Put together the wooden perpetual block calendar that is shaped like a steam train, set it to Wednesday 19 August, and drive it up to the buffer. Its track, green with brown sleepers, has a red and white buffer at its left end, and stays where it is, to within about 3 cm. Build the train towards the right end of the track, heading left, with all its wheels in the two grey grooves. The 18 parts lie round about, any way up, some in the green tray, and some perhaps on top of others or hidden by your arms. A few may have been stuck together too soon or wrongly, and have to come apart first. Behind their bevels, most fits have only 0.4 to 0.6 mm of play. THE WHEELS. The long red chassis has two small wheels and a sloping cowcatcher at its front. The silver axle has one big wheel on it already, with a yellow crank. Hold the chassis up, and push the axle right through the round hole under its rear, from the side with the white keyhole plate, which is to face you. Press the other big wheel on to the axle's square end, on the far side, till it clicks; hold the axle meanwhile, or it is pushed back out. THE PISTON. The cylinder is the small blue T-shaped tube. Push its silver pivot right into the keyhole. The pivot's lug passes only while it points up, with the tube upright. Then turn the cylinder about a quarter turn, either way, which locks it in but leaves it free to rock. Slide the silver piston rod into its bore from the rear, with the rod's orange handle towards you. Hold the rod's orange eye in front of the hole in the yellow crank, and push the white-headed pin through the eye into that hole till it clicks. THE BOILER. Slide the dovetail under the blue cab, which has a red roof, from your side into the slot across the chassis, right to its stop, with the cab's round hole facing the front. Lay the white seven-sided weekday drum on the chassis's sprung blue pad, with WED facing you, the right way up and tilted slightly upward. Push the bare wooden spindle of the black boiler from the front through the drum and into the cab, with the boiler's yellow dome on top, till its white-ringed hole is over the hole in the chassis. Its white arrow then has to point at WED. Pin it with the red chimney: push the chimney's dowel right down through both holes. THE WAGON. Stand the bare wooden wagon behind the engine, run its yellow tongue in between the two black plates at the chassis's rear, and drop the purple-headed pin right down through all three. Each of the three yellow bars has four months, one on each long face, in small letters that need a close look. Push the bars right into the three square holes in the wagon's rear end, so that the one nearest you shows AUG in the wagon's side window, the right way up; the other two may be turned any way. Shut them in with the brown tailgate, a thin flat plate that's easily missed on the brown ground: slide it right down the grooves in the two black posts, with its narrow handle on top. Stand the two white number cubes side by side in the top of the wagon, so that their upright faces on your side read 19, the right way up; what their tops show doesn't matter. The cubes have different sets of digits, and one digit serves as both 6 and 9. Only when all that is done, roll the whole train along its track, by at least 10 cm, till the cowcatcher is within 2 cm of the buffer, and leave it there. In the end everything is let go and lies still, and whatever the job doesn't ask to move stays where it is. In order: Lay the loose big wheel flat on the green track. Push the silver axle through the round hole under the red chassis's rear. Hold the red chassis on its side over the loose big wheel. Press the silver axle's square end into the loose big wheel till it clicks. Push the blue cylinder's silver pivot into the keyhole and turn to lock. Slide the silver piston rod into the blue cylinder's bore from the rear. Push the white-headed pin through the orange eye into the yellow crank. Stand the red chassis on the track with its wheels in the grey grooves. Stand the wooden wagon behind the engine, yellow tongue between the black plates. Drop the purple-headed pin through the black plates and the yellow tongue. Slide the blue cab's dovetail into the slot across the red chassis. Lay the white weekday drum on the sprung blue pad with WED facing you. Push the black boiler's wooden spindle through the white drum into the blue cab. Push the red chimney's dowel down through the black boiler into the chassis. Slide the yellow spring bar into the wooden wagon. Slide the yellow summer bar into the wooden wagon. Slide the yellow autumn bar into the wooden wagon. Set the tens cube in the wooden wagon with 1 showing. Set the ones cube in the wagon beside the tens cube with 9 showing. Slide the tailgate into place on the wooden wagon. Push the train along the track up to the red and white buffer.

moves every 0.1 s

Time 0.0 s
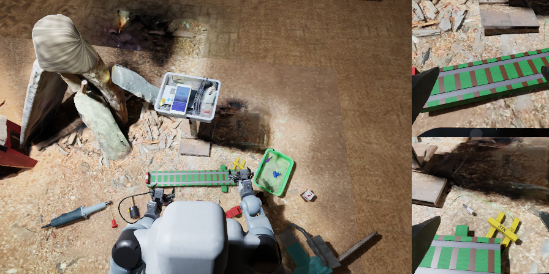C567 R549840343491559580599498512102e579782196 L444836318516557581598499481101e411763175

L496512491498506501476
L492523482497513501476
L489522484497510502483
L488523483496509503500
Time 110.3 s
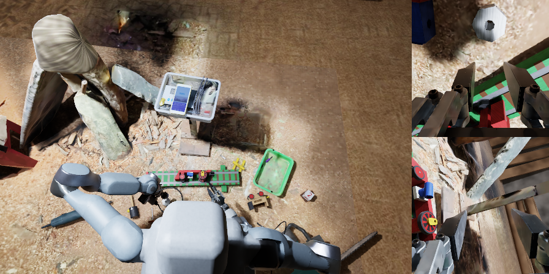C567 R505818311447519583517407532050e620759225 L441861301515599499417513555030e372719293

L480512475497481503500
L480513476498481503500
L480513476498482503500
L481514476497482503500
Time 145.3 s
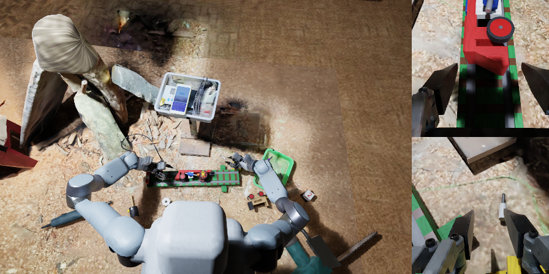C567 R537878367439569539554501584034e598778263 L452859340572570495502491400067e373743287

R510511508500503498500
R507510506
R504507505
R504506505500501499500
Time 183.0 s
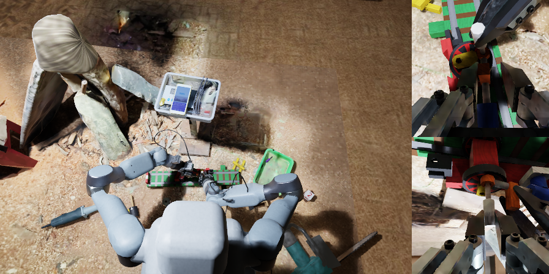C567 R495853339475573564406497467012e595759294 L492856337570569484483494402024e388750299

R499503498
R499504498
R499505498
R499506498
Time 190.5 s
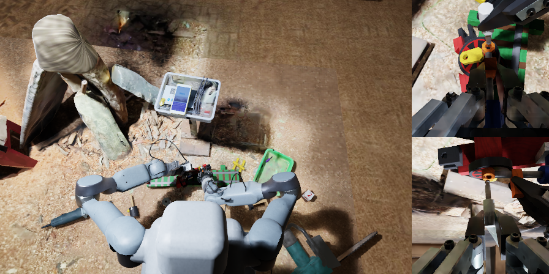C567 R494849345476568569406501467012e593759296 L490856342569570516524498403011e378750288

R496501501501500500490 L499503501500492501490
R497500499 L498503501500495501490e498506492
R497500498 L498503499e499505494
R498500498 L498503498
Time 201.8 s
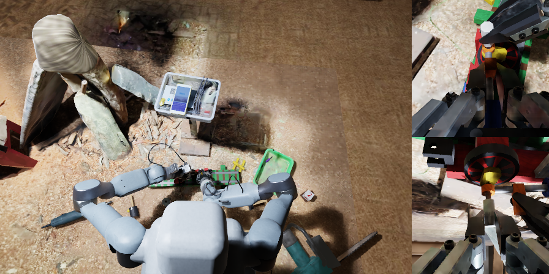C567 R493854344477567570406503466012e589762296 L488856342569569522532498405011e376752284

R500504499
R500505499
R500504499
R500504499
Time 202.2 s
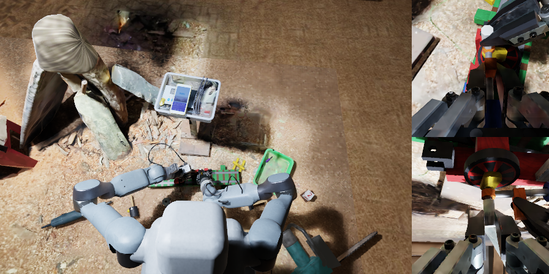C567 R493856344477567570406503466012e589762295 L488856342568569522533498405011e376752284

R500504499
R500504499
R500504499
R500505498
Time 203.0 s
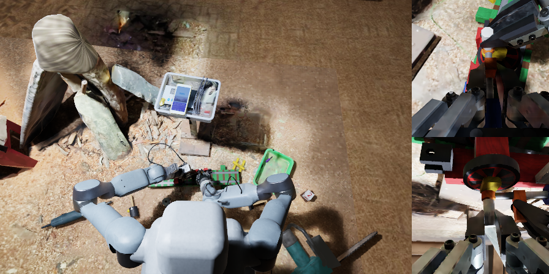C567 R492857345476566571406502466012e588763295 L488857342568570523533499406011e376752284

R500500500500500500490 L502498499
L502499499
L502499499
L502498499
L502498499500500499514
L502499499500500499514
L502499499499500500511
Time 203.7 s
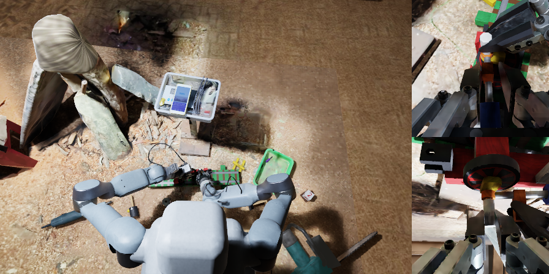C567 R492857345476566571406502466012e588763295 L488856342569569523533498406021e376752284

L499502499
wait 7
R500501500
R500502500
R500503500
R500504499
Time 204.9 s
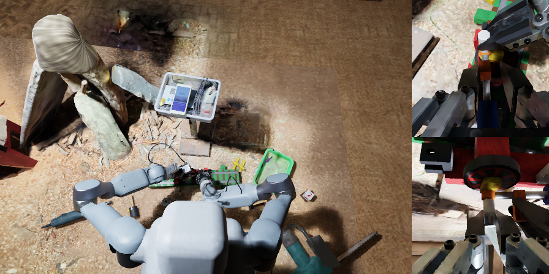C567 R492857345476566571406502466012e588763295 L488856342568570522533498406022e376752284

R501504498
R501505497
R501506497
R501507497
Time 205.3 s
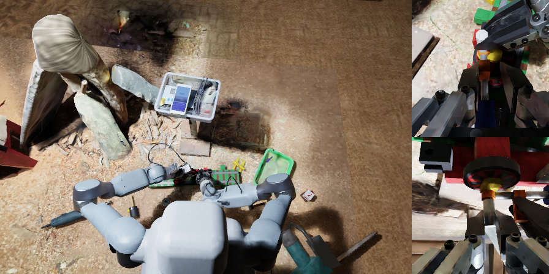C567 R492857346476566572406502467012e588763295 L488856342568570522533498406023e376752284

R501507496
R500500500500500500490
hold
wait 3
R501500495505500501490 L492491497500500500540
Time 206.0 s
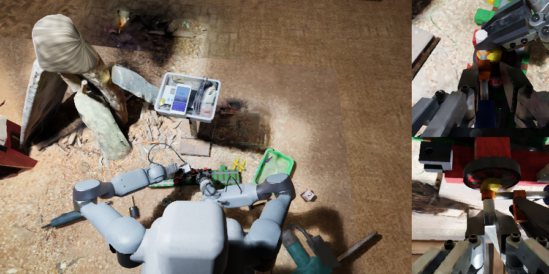C567 R492857346476564573406503467012e588764295 L488856342568570522533498406028e376751283

R503499491510500503490 L484483494500500500540
R502501491506500502490 L477481494501500500540
R501501496 L477482493501501499526
L472493493500503500514
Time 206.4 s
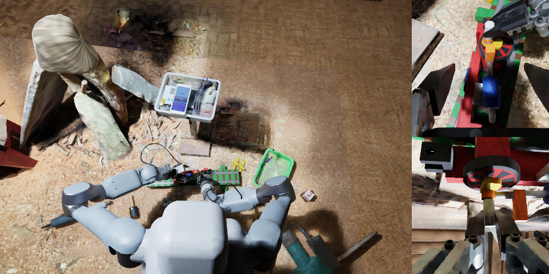C567 R492856344475559577406503467012e588766293 L479849339569569521532498405075e370745278

L467504494500505501506
L465510495500504502500
L462512495499504502500
L464511495499504501500
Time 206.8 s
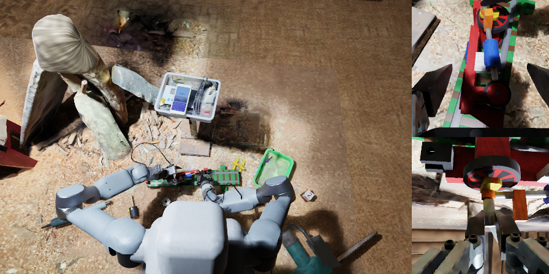C567 R492856343475559577406503467012e588766293 L467852336570570516525497403078e367741275

L465511497500503502500e495499489
L477508498e497501491
L483506498500502500500
L484505497
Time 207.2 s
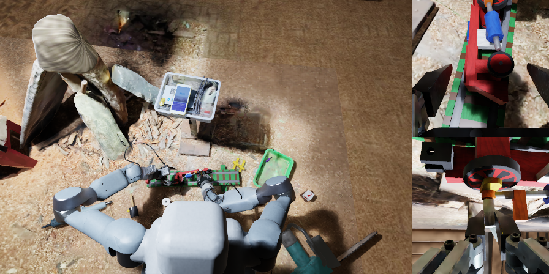C567 R492856343475559577406503467012e588766293 L458854336570570513521498402078e365741273

L481507498500502501500
L484506496
L487505497
L489505497500501501500
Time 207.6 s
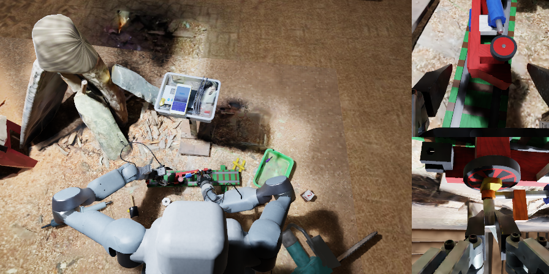C567 R492856343475559577406503467012e588766293 L453856335570570512519498402078e365741272

L490505496
L490504497499501501500
L490504497
L492504498
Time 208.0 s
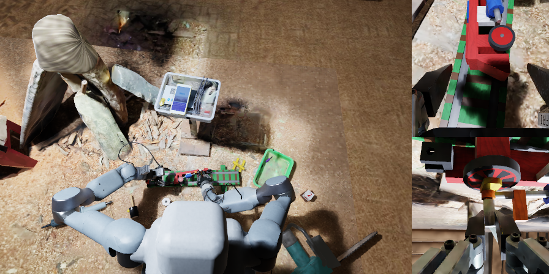C567 R492856343475559577406503467012e588766293 L451857335570571511518497402078e365740272

L495502498
L497502498
L497501498
L498501498
L498501498
L498501498
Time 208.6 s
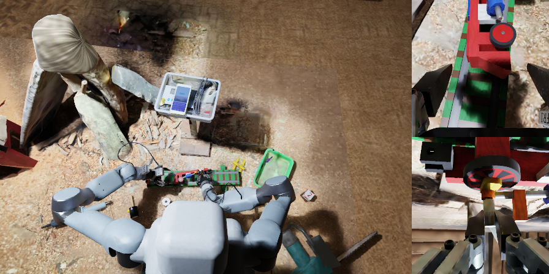C567 R492856343475559577406503467012e588766293 L450857335569571511518497402078e365740272

L498501498
L499501499
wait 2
L506509500
L512515501501500499500
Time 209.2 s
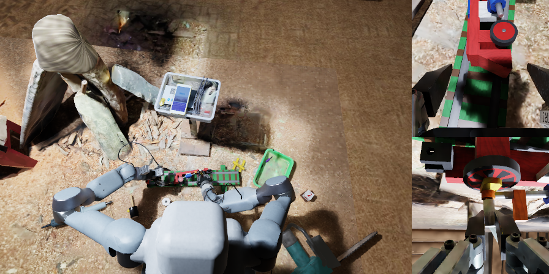C567 R492856343475559577406503467012e588766293 L451859335570571511518498402078e365741273

L513516500
L509513500
L507510502
L507508502
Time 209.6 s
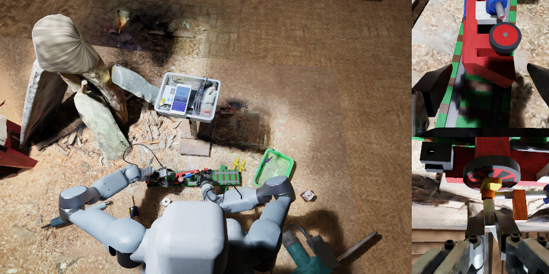C567 R492856343475559577406503467012e588766293 L455863335570570511518498402078e368745275

L505507501
L504506501
L504506501
L505507501
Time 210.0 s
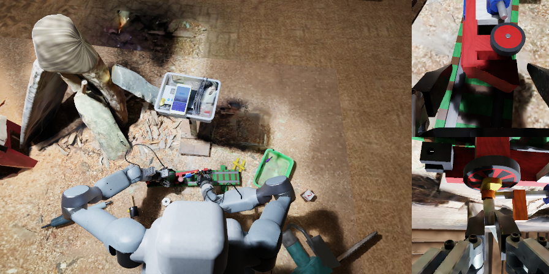C567 R492856343475559577406503467012e588766293 L457866335570570511518498402078e369747276

L504506501
L502503500
hold
L500501500500499500460
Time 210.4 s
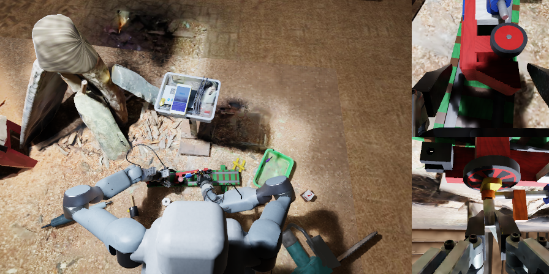C567 R492856343475559577406503467012e588766293 L458866335570570511518498402073e370748277

L500501500500499500460
L500501500500500500460
L500500500500500500460
L500500500500500500460
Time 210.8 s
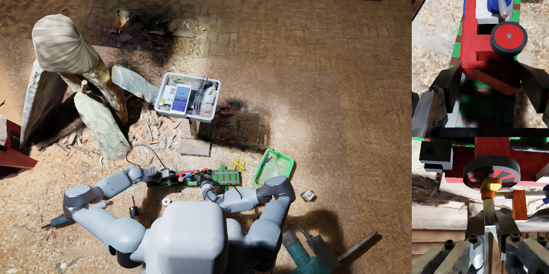C567 R492856343475559577406503467012e588766293 L458867335570570512518498402057e370748276

L500500500500500500460
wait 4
R500500501500500500514
R500500501500500500510
R500500501501500500508
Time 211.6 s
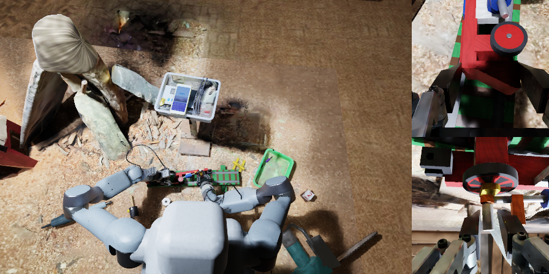C567 R492857342475559576406503467020e588766293 L458867335570570512518498402057e370748276

R500497504
R500497504
R500497505
R500497505
R500496505
R500496505
R500496505
R500496505
R500496505
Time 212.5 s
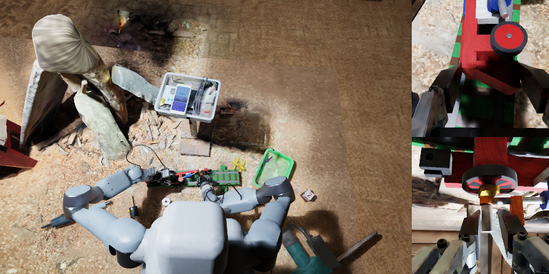C567 R492858342475559577406503466020e587766293 L458867335570570512518498402057e370748276

R500497504
R500497503
R500498502
R500499502
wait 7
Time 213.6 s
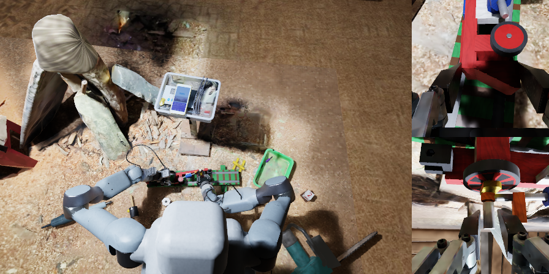C567 R492857343475558577406503467020e588766293 L458867335570570512518498402057e370748276

hold
R503491490
R507482479
R508476474498501501500
R507473476497501502500
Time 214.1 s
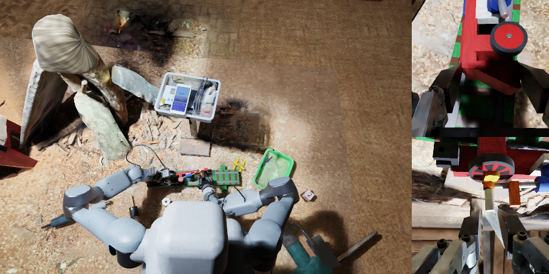C567 R495849337476559577405502468020e592764292 L458867335570570512518498402057e370748276

R507478486492505505540
R509487492488509507540
R508488498487511509531e516496489
R508489498487512509512e516496488
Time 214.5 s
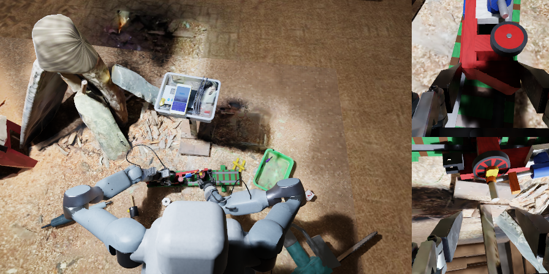C567 R499845334479569569402488482060e598761289 L458867335570570512518498402057e370748276

R509490498487512509500
R508490497487512509500
R510490498487512509500
R509489499487511509500
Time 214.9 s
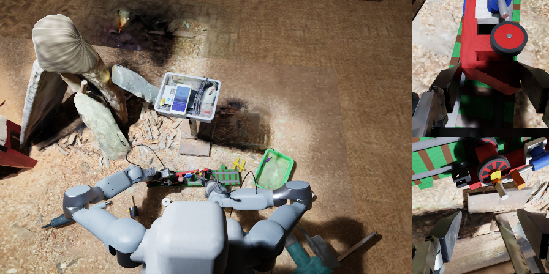C567 R503842332481578559403476500061e603759286 L458867335570570512518498402057e370748276

R510489500487512509500
R509489500487512509500
R509489500488512508500
R510489500488511508500
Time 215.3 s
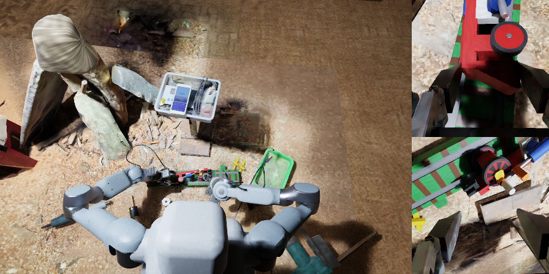C567 R507839331479587545410465525061e609755282 L458867335570570512518498402057e370748276

R510490499487511509500
R511490500487512508500
R510490500487512508500
R510491500487512508500
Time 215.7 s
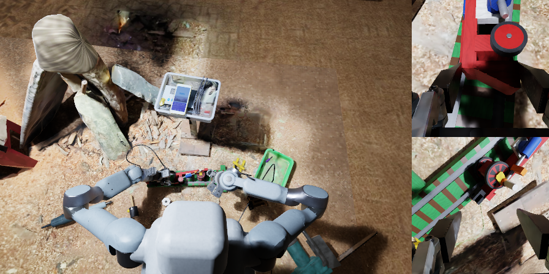C567 R511835330474592531421462547061e614751277 L458867335570570512518498402057e370747276

R512492500488512508500 L502486499501500500490
R512493500488512508500 L504472499503501500490
R512493499487512508500 L515467499510504500490
R512493500487512508500 L526469501517506500490
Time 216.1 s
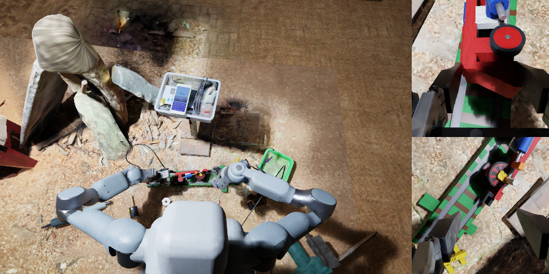C567 R515832329467592518435463567061e618749273 L459859334568571516515508401057e366743273

R512493500487512508500 L532471496518506499490
R512493499486512508500 L532472493518506499490
R512493499487512508500 L530473491518507500490
R513493499487512508500e507499486 L530472491518507500490
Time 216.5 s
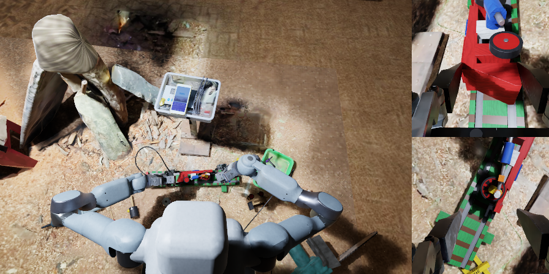C567 R519828328457590507452471583061e621747268 L469850332569566528506534406057e364740270

R513494498486512508500 L530472493518506500490
R512494499486512508500 L530473493518506500490e498503491
R513494499487512508500 L530473493518507500490e499505492
R513494498487511508500 L530471494519506499490
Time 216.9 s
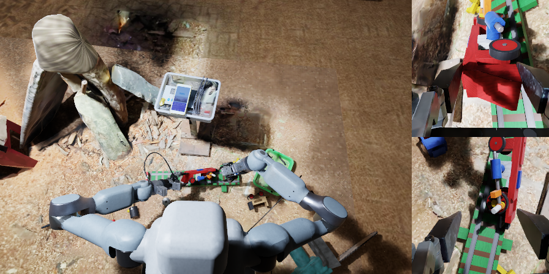C567 R523825327446584498471484594061e623746264 L478841328571559538496558418057e363741267

R513494497486511508500 L529470496519506499490
R512494498486512508500 L529472493518506499490
R513494498486512507500 L530473492518507500490
R513495497486512507500 L530472493518507500490
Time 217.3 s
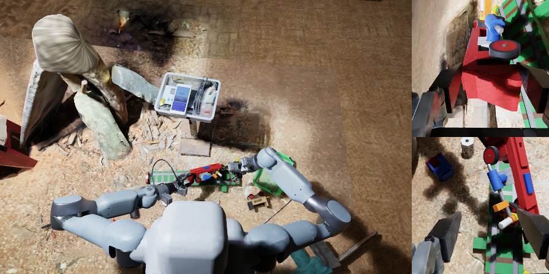C567 R526822326435576492488500599061e625745260 L488833325574549546488577437057e364743266

R513495498487512508500 L529472494518506499490
R512496497488511507500 L526474494517505499490
R509498498491507504500 L519481495511504499490
R507498498493505503500 L516483496509504499490
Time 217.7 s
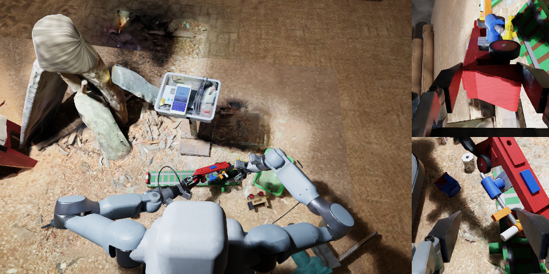C567 R530820325427568490500514599061e626744257 L495826322576541550483587455057e365745268

R505497498493505504500 L515483499510503499490
R506498497494505504500 L516483499509503498490
R505499498495505503500 L514486498507502499490
R504499498496504502500 L510488499506502499490
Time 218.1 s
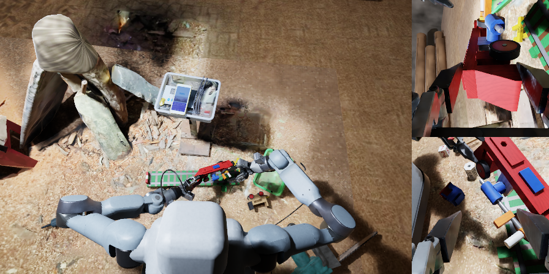C567 R532818324423563490506522597061e627743255 L499823321578536552481592465057e366747268

R503500498497502501500 L509489498504502498490
R504499498495503502500 L507491500502501498490e500503497
R505497498493506504500 L505492501e500503496
R507497498492507505500 L504492502
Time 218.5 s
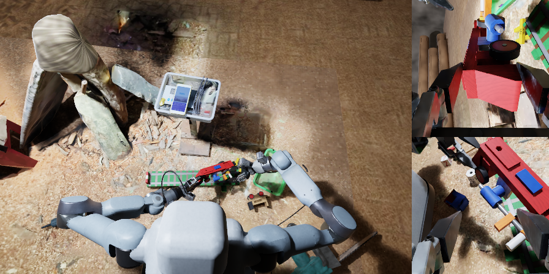C567 R533817324420559491511529595061e627743254 L500822320578535551481592466057e366748268

R507498497493505504500 L504492502
R504500498496502501500 L503493502
R502501499 L503493502
L503494501
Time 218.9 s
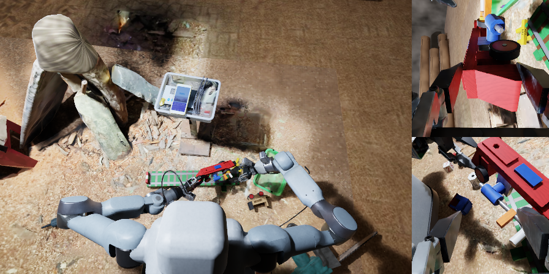C567 R534817324418557491513534593061e627742253 L500821321579534551482592467057e366748268

L502496501
L501498501
L501498501
L501498501
L501498501
L501498501
L501498501
L501498501
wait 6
R497502508501493500500
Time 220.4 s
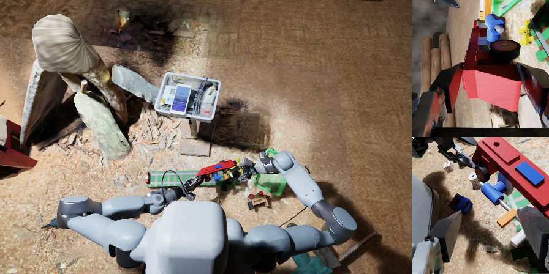C567 R534817324419557489511534593061e626743255 L501820321579533551482593467057e366748268

R494504516503486500500
R490503524504483500500
R492505525503483499500
R492505525503484499500
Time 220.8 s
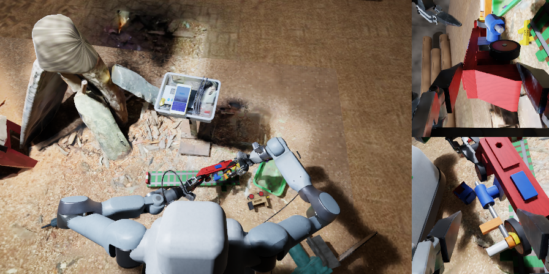C567 R531819331424559471488530595061e618750271 L501820321579533551482593467057e366748268

R492505525503484499500e473498550
R496503516502491499500e486489533
R498503514502492498500
R499506512502489499500
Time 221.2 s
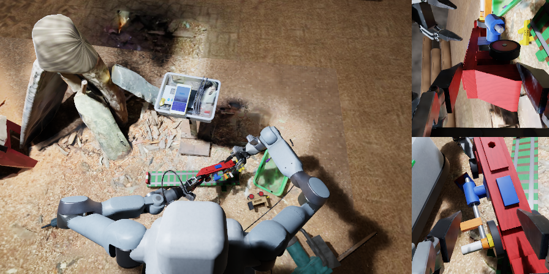C567 R529820337430560461472527592061e611748285 L501820321579533551482593467057e366748268

R494504514502489499500
R501504509501494498500
R502504507501495498500
R500504506501495499500
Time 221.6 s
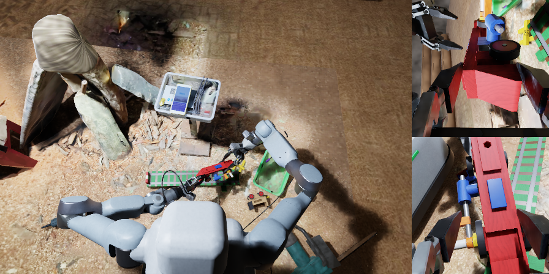C567 R528821341435561456463525590061e605740297 L501820321579533551482593467057e366748268

R497502507501494499500
R499503507501494499500e482478523
R500504507501494498500
R501505507501494498500
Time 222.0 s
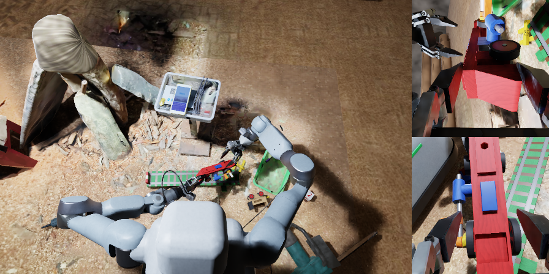C567 R526821344438562451456524586061e598733305 L501820321579533551482593467057e366748268

R501503504501497499500
R504503502
R502501500
hold
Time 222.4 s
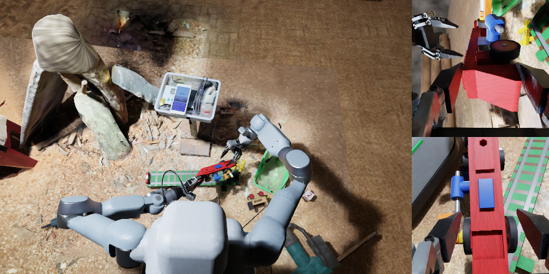C567 R526822344440563451455524586061e596730308 L501820321579533551482593467057e366748268

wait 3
R494507495
R490512490
R488513486
R490511488
